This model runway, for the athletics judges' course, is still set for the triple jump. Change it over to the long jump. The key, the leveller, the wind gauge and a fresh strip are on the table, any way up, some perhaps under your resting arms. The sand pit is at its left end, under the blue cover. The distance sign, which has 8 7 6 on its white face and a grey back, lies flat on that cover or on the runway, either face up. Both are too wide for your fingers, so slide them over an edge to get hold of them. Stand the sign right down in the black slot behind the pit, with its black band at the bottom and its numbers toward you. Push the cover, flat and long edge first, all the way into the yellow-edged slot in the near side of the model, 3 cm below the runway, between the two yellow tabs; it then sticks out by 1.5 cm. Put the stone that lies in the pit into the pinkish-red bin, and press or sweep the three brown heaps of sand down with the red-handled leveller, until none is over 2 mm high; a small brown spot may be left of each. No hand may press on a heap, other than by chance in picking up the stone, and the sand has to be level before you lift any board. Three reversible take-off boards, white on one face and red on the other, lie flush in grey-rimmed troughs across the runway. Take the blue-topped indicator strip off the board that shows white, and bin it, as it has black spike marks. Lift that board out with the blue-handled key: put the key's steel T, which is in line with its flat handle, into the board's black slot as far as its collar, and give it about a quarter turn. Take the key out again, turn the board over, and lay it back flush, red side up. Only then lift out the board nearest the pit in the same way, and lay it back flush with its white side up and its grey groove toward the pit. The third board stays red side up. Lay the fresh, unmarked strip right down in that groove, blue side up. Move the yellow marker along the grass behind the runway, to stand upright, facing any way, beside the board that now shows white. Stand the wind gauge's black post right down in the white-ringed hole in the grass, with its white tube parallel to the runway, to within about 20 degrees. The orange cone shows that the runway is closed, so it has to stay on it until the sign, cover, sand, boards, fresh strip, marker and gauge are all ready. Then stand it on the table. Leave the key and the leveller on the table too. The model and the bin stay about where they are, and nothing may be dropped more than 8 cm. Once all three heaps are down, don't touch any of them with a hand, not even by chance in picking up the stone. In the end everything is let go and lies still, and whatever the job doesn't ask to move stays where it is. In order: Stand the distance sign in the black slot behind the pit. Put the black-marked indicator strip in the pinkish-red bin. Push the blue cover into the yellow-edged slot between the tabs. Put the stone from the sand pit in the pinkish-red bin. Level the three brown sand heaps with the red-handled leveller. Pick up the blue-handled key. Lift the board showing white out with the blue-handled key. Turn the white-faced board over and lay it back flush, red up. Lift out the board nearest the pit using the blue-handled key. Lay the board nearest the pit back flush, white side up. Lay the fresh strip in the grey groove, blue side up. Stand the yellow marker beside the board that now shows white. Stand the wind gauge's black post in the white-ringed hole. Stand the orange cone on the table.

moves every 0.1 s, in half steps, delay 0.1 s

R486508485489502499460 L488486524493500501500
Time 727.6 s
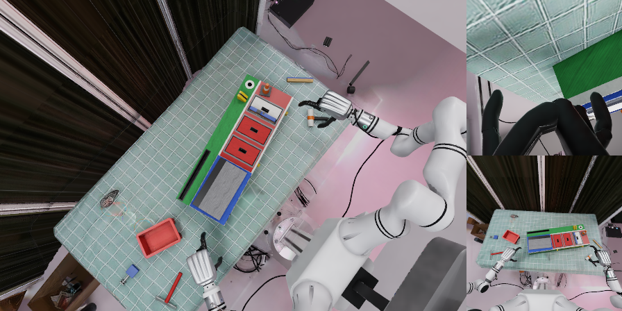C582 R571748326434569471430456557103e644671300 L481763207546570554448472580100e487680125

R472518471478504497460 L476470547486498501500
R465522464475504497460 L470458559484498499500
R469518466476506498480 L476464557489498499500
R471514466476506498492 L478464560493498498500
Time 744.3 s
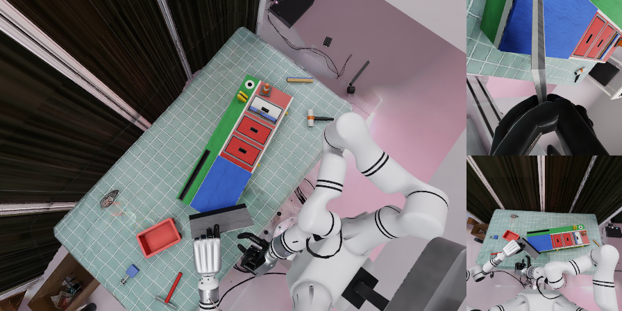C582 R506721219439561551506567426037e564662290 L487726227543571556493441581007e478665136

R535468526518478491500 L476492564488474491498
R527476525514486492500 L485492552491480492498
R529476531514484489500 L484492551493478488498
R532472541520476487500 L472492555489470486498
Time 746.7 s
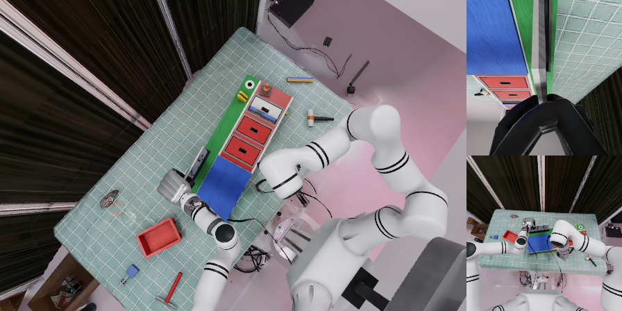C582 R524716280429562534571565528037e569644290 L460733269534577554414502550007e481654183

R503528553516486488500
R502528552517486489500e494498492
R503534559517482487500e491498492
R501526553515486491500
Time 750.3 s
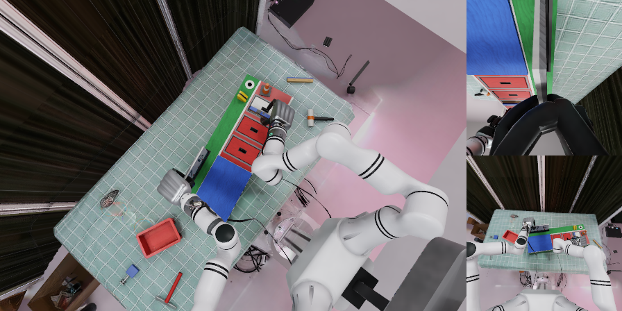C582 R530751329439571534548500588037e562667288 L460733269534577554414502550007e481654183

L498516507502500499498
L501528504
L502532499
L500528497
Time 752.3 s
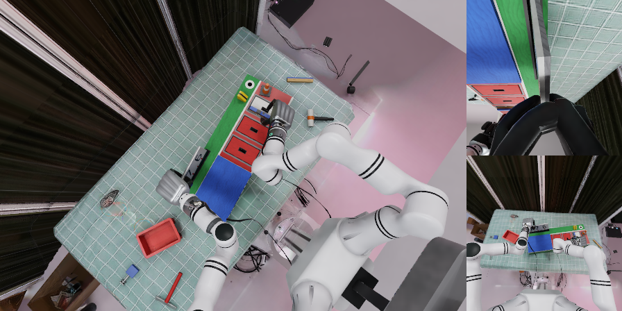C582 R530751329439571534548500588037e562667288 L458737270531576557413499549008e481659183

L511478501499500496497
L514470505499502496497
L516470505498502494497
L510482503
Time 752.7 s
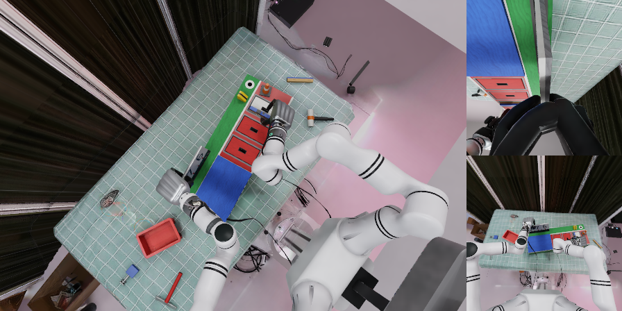C582 R530751329439571534548500588037e562667288 L460732270534576555413502550008e481655183

L504494502
hold
hold
L502512499497500502497
L502520499494500505497
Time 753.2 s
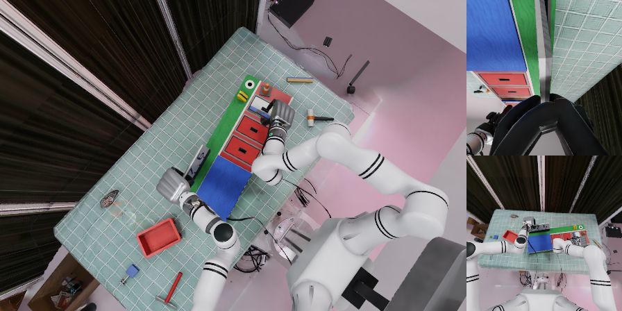C582 R530751329439571534548500588037e562667288 L460732270534576555413502550008e481654184

L499520498494500505497
L497516500
L498516497
L499516496
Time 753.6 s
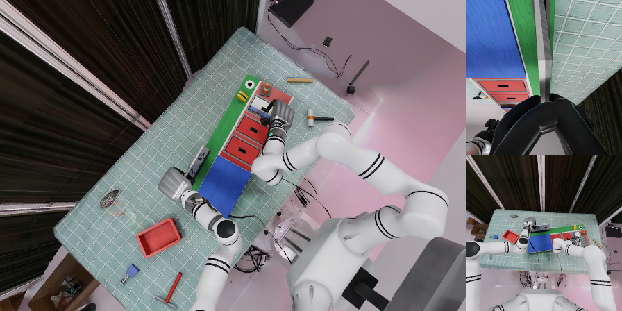C582 R530751329439571534548500588037e562667288 L460734271532578553414501551008e482655185

L497518492
L495520491
L498522491
L500522490
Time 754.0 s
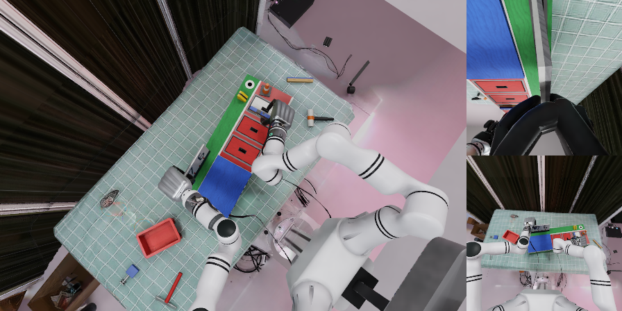C582 R530751329439571534548500588037e562667288 L460735272532578554414500551008e482656186

L503522488
L505520486
L505520486
L505520486495498496497
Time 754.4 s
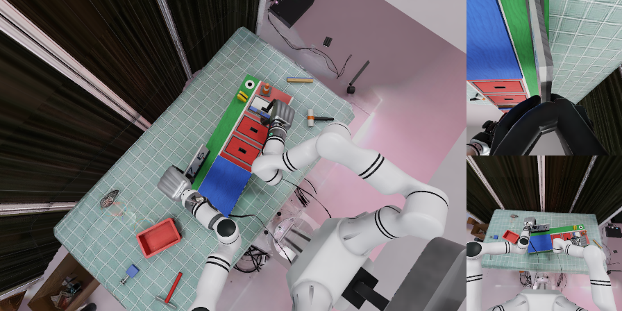C582 R530751329439571534548500588037e562667288 L459735272531578554414499550008e482656186

L505520486495498496497
L505520486
L505520486
L505520486
L505520486
L505520486
L505520486
L505520486
L505508486
L505496486
L504486489
L502476496
L498480501
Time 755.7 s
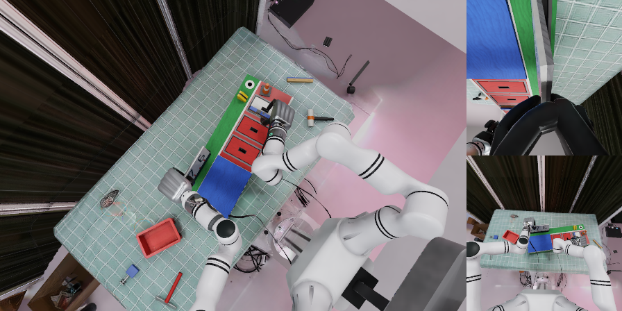C582 R530751329439571534548500588037e562667288 L460733270532579552413502550008e482654185

L500492500
hold
hold
hold
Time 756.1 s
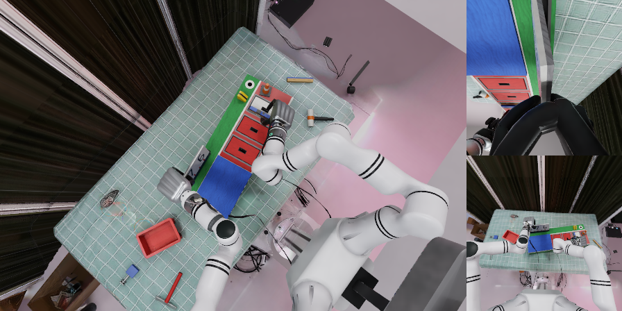C582 R530751329439571534548500588037e562667288 L460732270532579553413502550008e482654185

hold
L497506502503498500497
L495512504507498499497
L496512501
L498514497
L500514500
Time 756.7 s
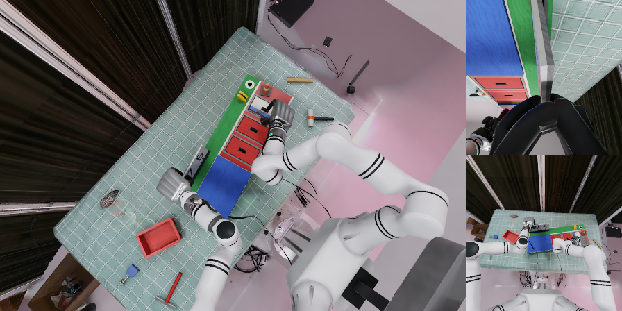C582 R530751329439571534548500588037e562667288 L459733271532577556413500549008e481656185

L499516498
L499514498
L500516497
L499518496
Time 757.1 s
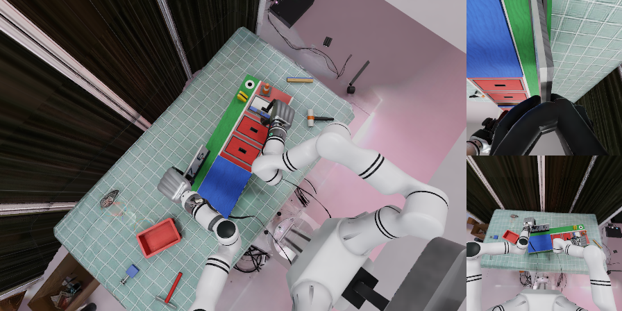C582 R530751329439571534548500588037e562667288 L460735271532577556413500549008e482657185

L498516494
L501514492
L504514492
L504514492
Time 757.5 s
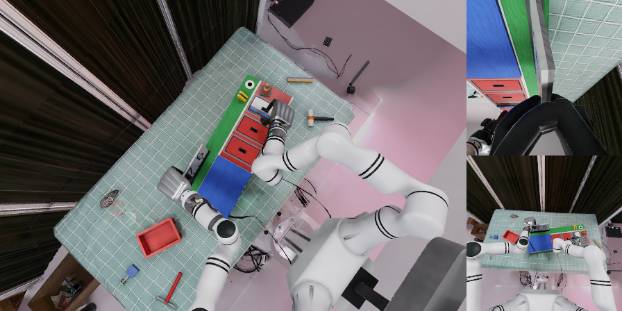C582 R530751329439571534548500588037e562667288 L459735272531576557413499549008e482657185

L504514492
L504514492
L504514492
L504514492
L504514492
L504514492
L504514492
L504514492
L504514492
L504502492
L504490492
L502480493
L499470498
L498480501
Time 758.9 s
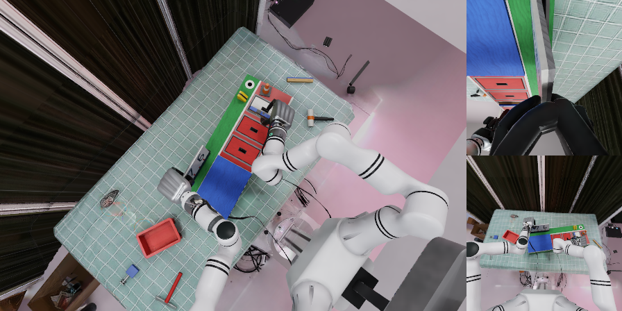C582 R530751329439571534548500588037e562667288 L460733270532577555413501549008e481655185

L498492501
hold
hold
hold
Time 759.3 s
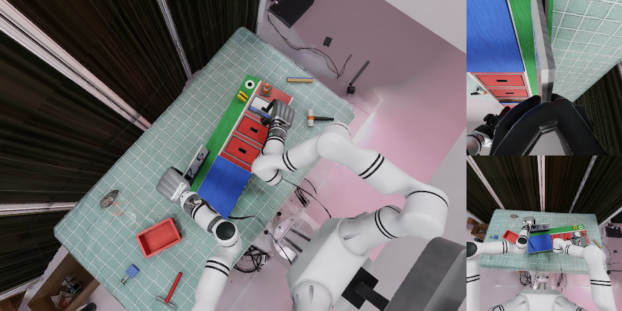C582 R530751329439571534548500588037e562667288 L460731270532577555413501549008e481654184

L498510501503498500497
L498518501
L499522498503498500497
L498518497
L498516497
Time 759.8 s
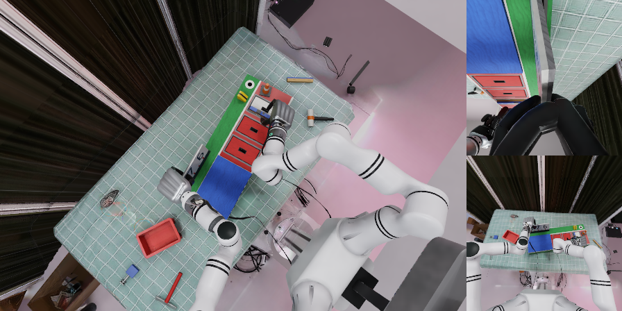C582 R530751329439571534548500588037e562667288 L460734271531575558412499548008e481657185

L498514497
L499512498
L499516496
L499518496
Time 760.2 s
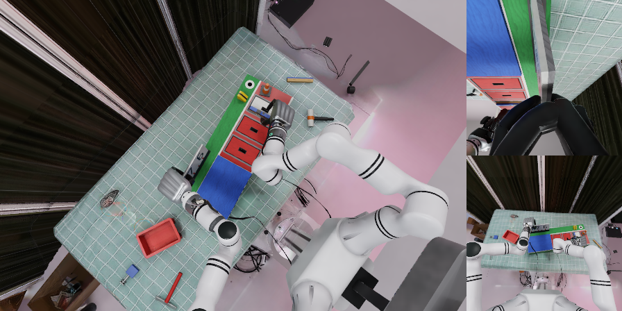C582 R530751329439571534548500588037e562667288 L459735271531575558412499548008e481658185

L499516493
L502516493
L506512495
L506512495
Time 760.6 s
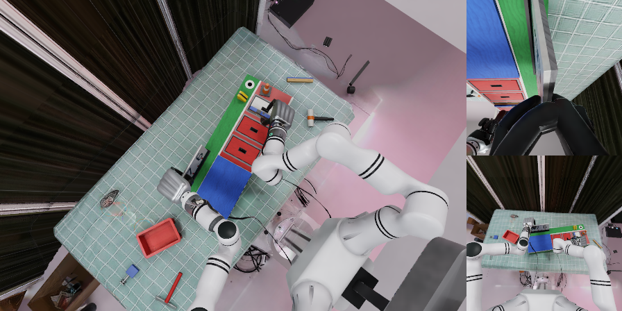C582 R530751329439571534548500588037e562667288 L458736271530575559412498547008e481659185

L506510495
L505510496
L506508498
L507506499
L506504501
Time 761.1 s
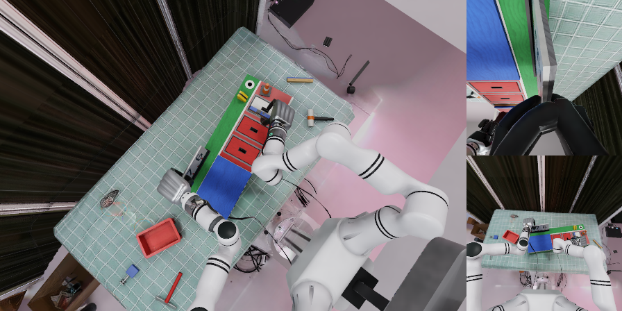C582 R530751329439571534548500588037e562667288 L458737270530576558412499547008e481659185

L506504501
L507504502
L507502502
L507502502
L507502502
L505502504
L505502504
L507502502
L507508502
L507512502
L508516504
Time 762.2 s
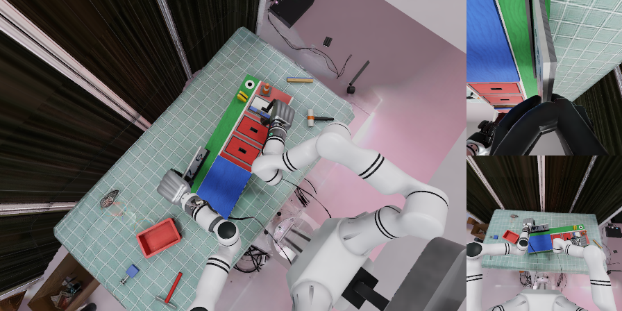C582 R530751329439571534548500588037e562667288 L458738270529576558411499546008e481660185

L511516507
L512518506
L512524506
L512524506
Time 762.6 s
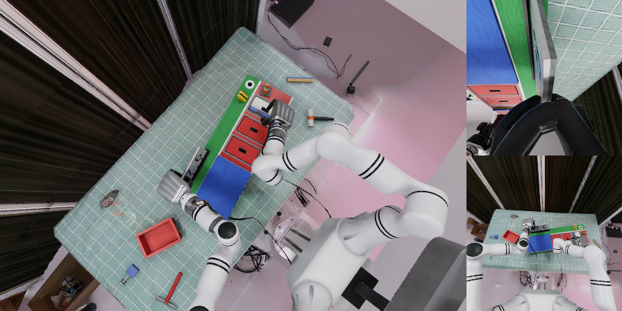C582 R530751329439571534548500588037e562667288 L457738270529576559411497546008e481660185

L512524506
L500500500500500500497
L500500500500500500496
L494496505
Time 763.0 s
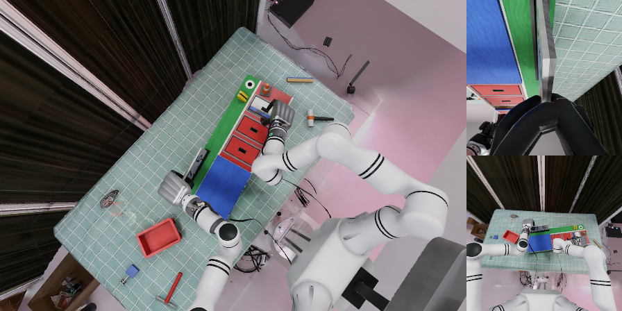C582 R530751329439571534548500588037e562667288 L458738269529576558412499547008e481660184

L495492504
L490488500
L492488503
L494474505
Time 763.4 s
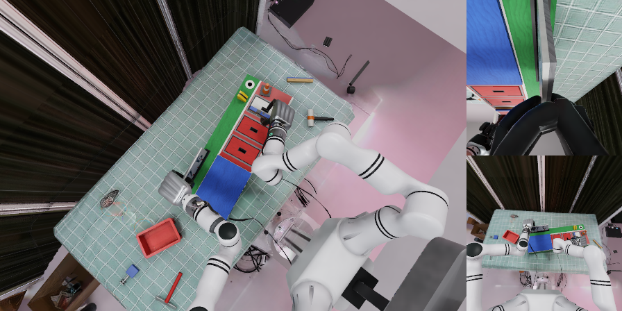C582 R530751329439571534548500588037e562667288 L459739269530576558412499547008e481660184

L493458508
L493448511503500500497
L493448511
L493464508
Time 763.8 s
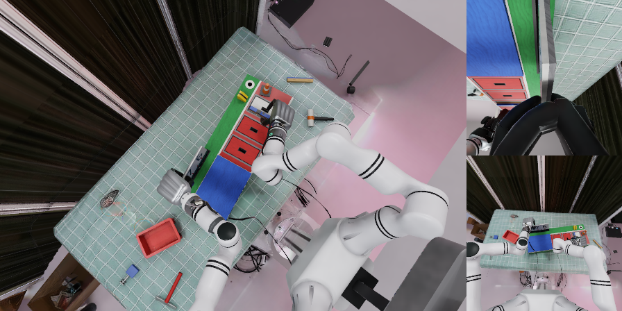C582 R530751329439571534548500588037e562667288 L459732270531576557412500547008e481656184

L492480506
L491490502
L491490502
L491490502
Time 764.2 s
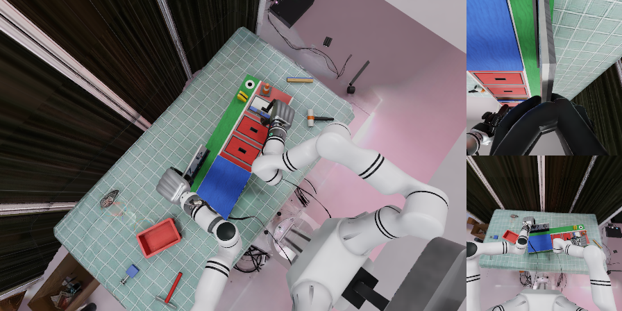C582 R530751329439571534548500588037e562667288 L459731270531576558412500548008e481655184

L491490502
L491492502
L494494502
L497496500
hold
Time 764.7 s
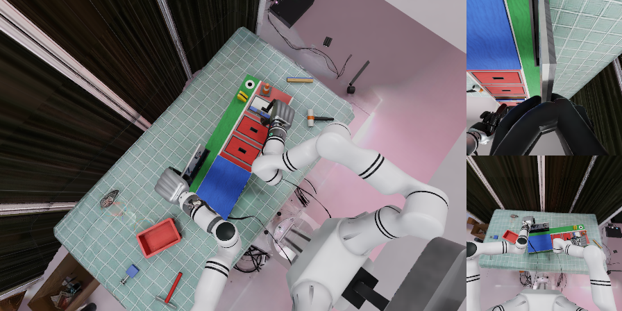C582 R530751329439571534548500588037e562667288 L458730271530575558412499547008e481654184

hold
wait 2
L504506499497500502497
L506512498495500504497
L510516497495500504497
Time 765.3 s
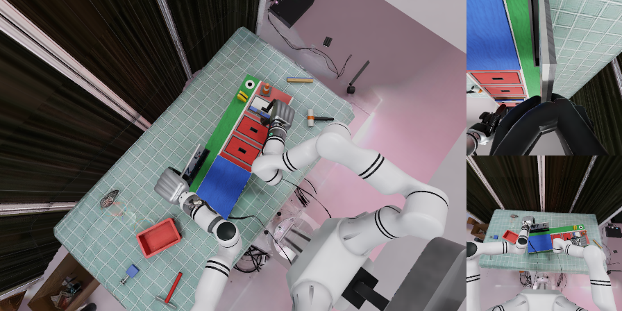C582 R530751329439571534548500588037e562667288 L459730271529576557412498547008e482655185

L506514495495500504497
L508512497494500502497
L509512498494500502497
L506510498
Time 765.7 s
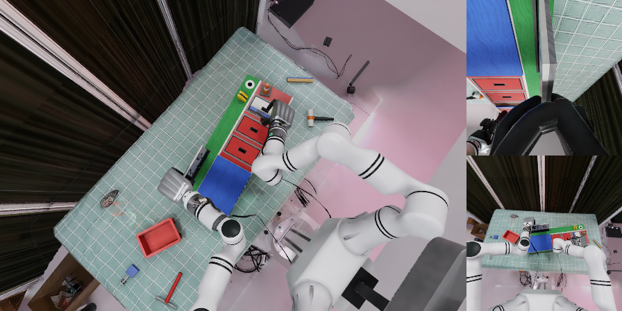C582 R530751329439571534548500588037e562667288 L460732270528579555412498547008e482655186

L503508498
L500504497
hold
hold
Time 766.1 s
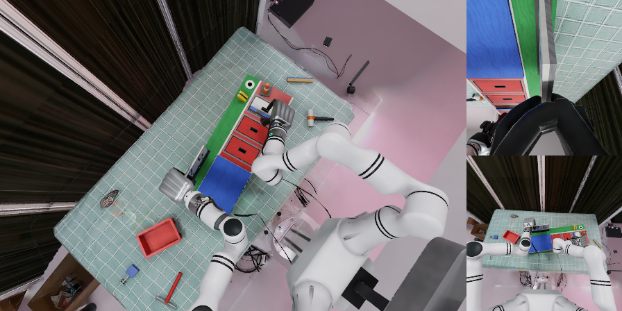C582 R530751329439571534548500588037e562667288 L461733270527579555412498547008e483656188

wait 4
L502504499
L502508499498498501497
L502510499
L500512500
L497508500
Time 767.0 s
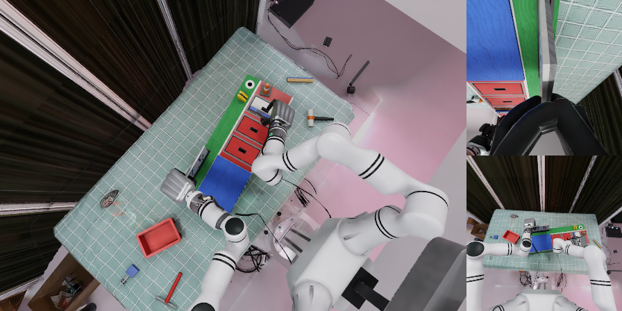C582 R530751329439571534548500588037e562667288 L461735270526580554411498546008e483657188

L499510498
L499514498
L500514497
L500508497
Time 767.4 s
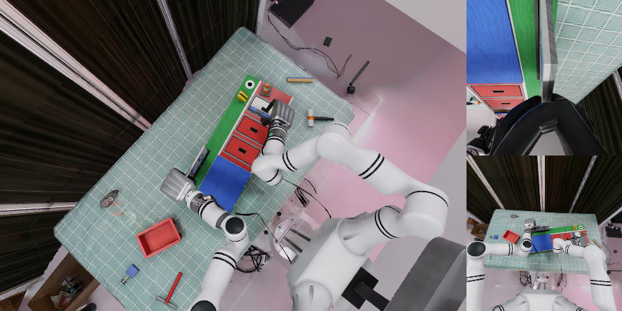C582 R530751329439571534548500588037e562667288 L461736270526580554411498546008e483658189

hold
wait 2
L500508500
L500514500
L502516499
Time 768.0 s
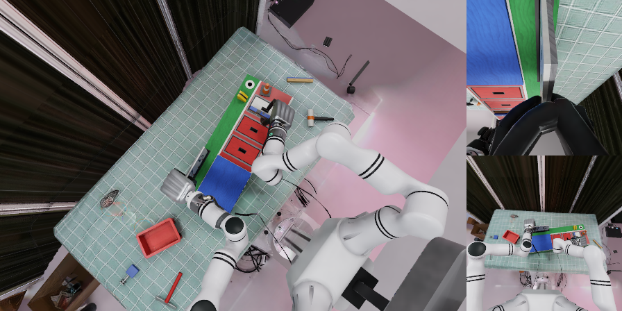C582 R530751329439571534548500588037e562667288 L461738270526580554411498546008e483659189

L500514500
L500510500
L500510500
L500512500
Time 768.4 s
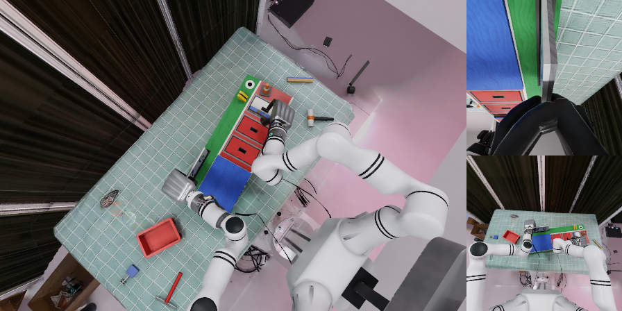C582 R530751329439571534548500588037e562667288 L461740270526580554411498546008e483661189

L500510500
L502508499
L503508498
L503508498
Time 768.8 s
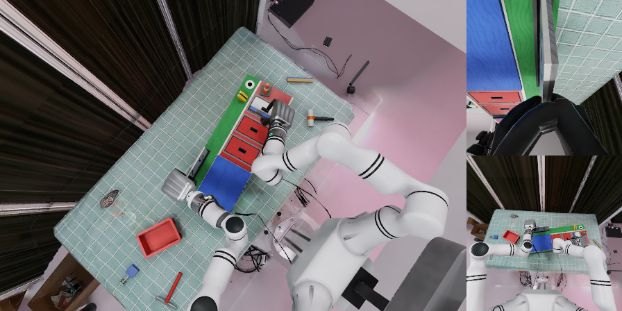C582 R530751329439571534548500588037e562667288 L460740270526580555411497546008e484661189

L503508498
L503508498
L503508498
L503508498
L503508498
L503508498
L503508498
L503508498
L503508498
L503508498
L504508499499500498538
L504508499499500498538
R504510499500502500492 L501490492499500498524
R508518501500502500492 L493470485500500500506
R510520500 L489464486
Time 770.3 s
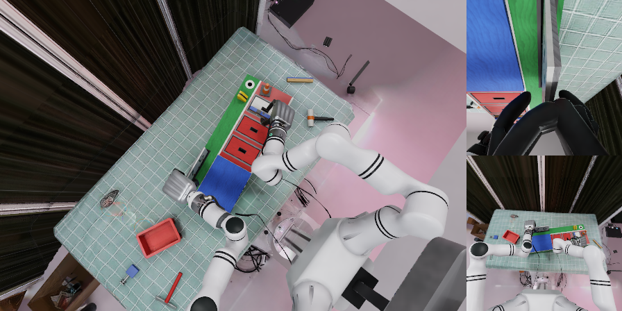C582 R530753329439571534549500587030e562668287 L461739269527580554411498546033e483660188

R507516502 L490470487
R506512501500502500500 L494476489
R504508502 L494484492
R501510502 L496492495
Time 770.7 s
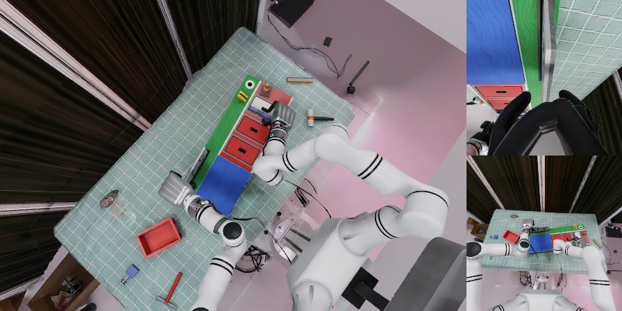C582 R531755329439571535549500587030e562670287 L459734267526580554411498546033e482656186

R497512502
R497514502
R495512504
R497514502
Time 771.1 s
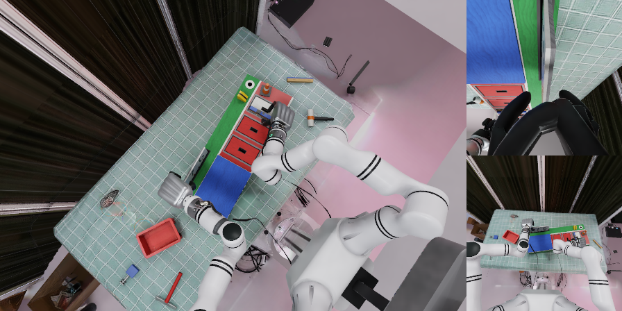C582 R531757330439571535550500587030e562671287 L459734266526580554411498546033e482656185

R497512502
R498506501499500498474
R498502501499500498474
R500500500500500500494
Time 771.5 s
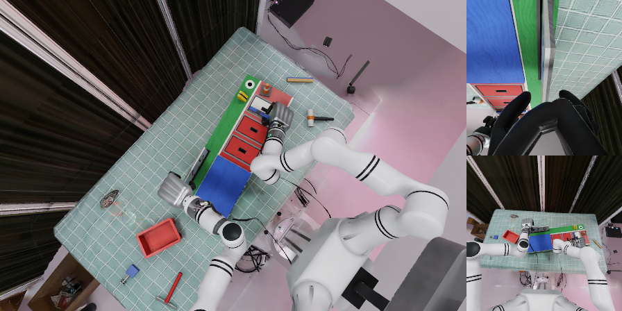C582 R531759330440572535550500587012e561673286 L459734266526580554411498546033e482656185

R499500498500500500494
R499500498500500500494
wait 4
R500474497
R499448496
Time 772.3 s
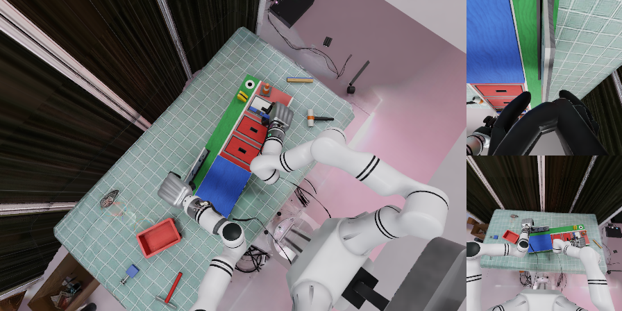C582 R531758329440572535550500587012e562671286 L459734266526580554411498546034e482656185

R482452476495490504494
R472470454492482506494
R467482442491480507494
R465482441491478507494
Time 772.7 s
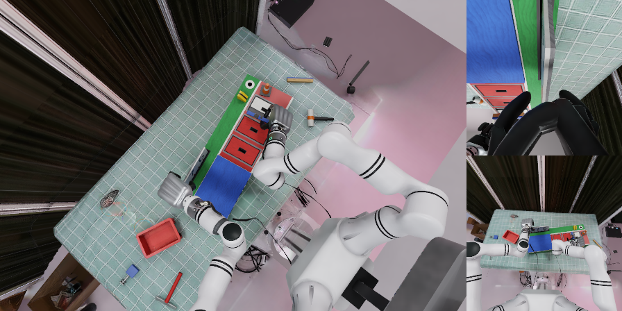C582 R526751321435572525541506591012e562664288 L459734266526580554411498546034e482656185

R462484441489478506494
R462484441488478507494
R475488461494486505494e505494506
R476488463494486505494e504498505 L504484495494506495500
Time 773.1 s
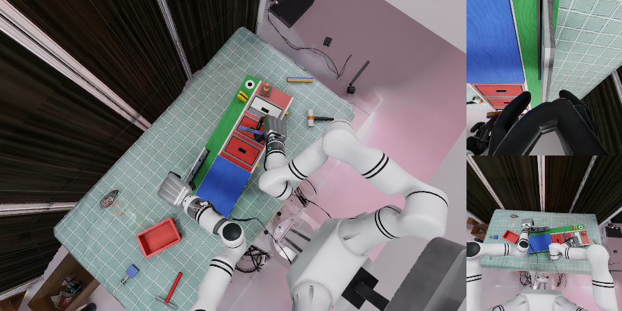C582 R520749311430570512529513595012e562660288 L459734266526580554411498546034e482655185

R472490451491482505494 L507468489488512491500
R465488439488478507494 L507454492488514491500
R473488462494486505494 L508470497492510493500
R475488461494486505494 L512476496494510492500
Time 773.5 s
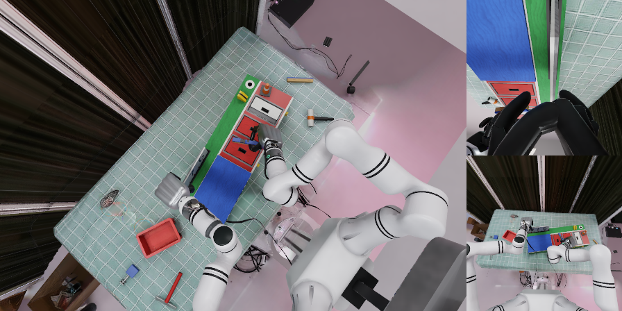C582 R514747300427568497516520597012e563658288 L460728264534583545415506553034e481647181

R469486451492482506494 L514478489488514491500
R461486437489478509494 L514470489488516491500
R474488460492486506494 L511478494494508492500
R475488461494486505494 L512488493494508492500
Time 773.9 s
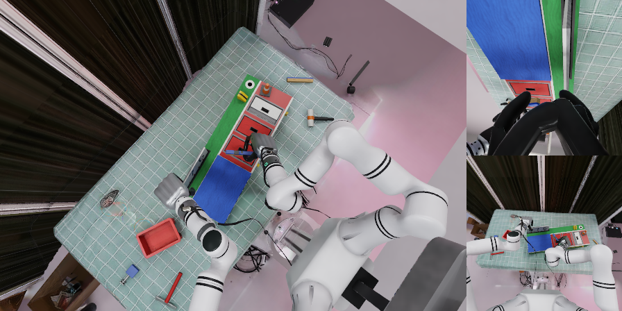C582 R509745290425565486504526596012e562657287 L462724261541584535421515559034e482641178

R469486451492482506494 L517492487491514492500
R462486435489476509494 L521490484490516490500
R475490461494486505494 L511492489494510492500
R475488461494486505494 L513498490494508492500
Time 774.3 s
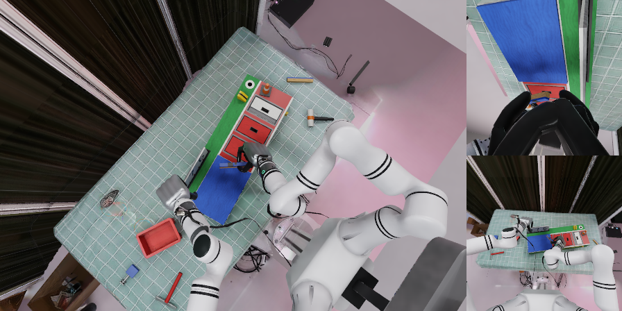C582 R504743280426561473492532594012e562656287 L466723258549584524428523565034e483637175

R468488449491482505494 L516504485491514492500
R462486435488478507494e501506502 L522506483490516490500
R474488460492486506494e502508503 L514502489495508494500
R477492460492486506494 L514504489495508494500
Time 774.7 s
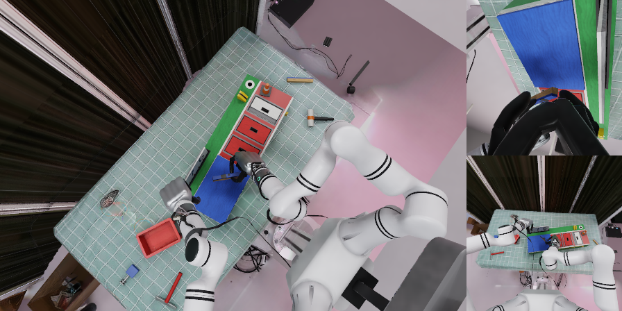C582 R497740269428556459478537590012e562655286 L469724254555583513436532570034e482636173

R472490448491482505494 L518508484492516493500
R467488437489478506494 L521510484491514492500
R474490457492486506494 L514506492494508492500
R479494466494488505494 L512508493495508494500
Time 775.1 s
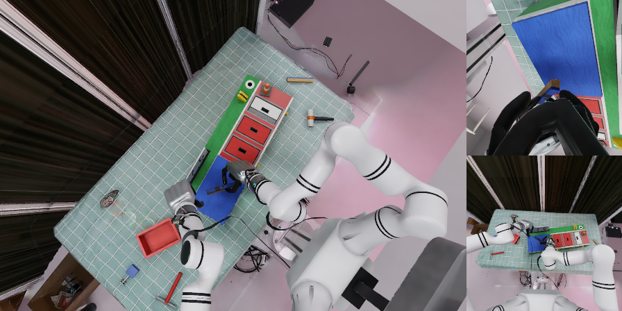C582 R492739259432551448467542584012e561656286 L472726251559581502445538574034e482637172

R480494468494488502494 L511510491494508495500
R481492466494490502494 L511508491495508496500
R485494474495492504494 L508506494496506495500
R490496480497492502494 L506506495498504497500
